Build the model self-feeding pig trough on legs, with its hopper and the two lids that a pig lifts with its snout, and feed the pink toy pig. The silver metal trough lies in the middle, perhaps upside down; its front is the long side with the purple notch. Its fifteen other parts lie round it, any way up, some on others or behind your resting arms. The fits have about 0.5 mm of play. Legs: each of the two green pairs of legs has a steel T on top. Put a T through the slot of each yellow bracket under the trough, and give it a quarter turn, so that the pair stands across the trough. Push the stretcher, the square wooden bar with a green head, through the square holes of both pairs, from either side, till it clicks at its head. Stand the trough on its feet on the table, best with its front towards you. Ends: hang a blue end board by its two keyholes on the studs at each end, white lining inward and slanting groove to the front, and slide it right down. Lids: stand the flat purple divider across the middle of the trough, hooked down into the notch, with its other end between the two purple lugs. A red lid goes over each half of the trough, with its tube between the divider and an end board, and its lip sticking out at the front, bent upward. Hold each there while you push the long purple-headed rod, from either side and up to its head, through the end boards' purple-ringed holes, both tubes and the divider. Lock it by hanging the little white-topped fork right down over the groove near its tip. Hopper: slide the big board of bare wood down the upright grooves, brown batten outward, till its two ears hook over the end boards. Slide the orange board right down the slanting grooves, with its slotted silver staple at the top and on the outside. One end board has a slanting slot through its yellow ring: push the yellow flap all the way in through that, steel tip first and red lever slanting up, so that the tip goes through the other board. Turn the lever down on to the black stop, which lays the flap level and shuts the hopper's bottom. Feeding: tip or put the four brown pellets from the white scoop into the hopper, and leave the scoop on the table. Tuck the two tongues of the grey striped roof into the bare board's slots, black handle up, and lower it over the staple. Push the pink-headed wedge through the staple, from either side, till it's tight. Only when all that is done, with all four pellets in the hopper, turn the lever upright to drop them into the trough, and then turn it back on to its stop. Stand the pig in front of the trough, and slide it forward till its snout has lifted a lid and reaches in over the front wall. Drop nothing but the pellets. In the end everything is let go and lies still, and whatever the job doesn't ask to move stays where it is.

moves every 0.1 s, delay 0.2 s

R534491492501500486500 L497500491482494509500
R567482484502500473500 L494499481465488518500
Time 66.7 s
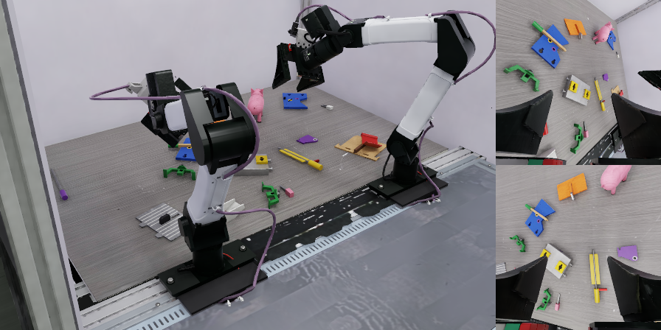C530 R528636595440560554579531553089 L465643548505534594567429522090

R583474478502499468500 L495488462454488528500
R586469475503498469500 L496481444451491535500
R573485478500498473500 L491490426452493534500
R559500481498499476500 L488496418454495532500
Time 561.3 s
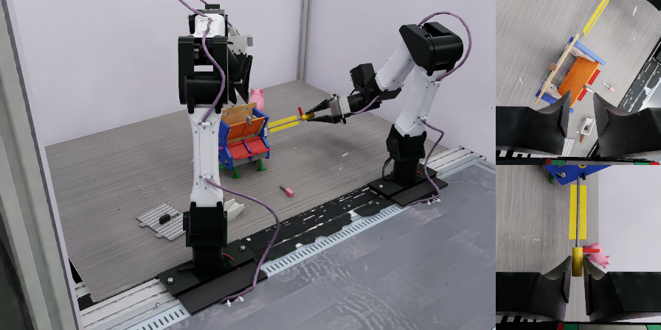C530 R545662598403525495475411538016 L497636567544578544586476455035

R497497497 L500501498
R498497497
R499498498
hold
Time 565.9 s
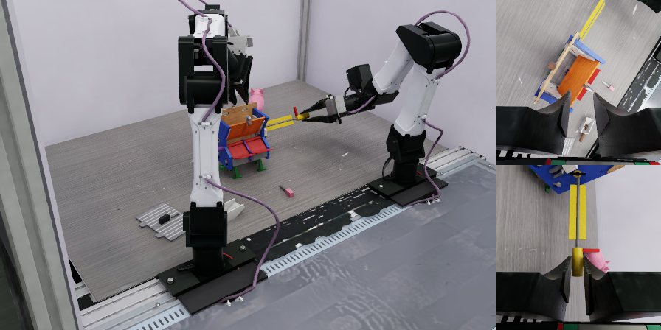C530 R542661596403522492477412541016 L497637567544579543586476455035

R501503497
R501504497
R501503498
hold
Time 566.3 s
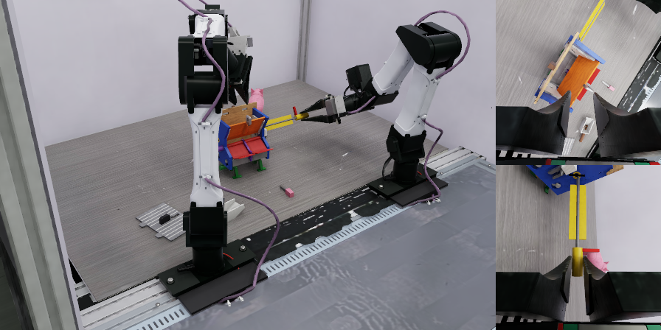C530 R541661596403522492477411540016 L497637567544579543586476455035

hold
hold
R499500499
R498500499
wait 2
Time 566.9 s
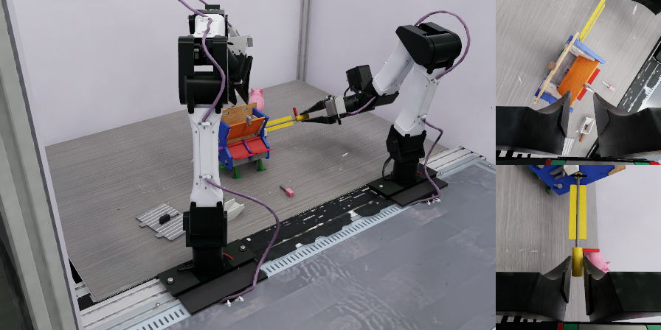C530 R541662596403522492477412541016 L497637567544579543586476455035

hold
hold
hold
hold
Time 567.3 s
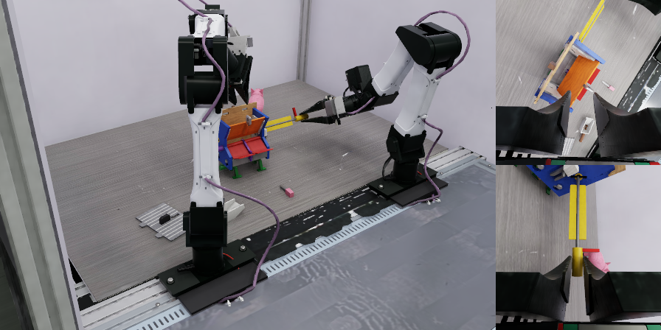C530 R541661596403522492477412541016 L497637567544579543586476455035

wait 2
R499499500500501500490
R498499501
R496500499
R496499498
R497500498
hold
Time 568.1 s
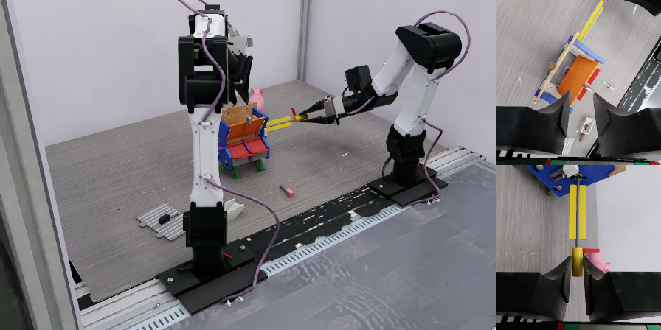C530 R540661595403522492477412541016 L497637567544579543586476455035

hold
hold
hold
hold
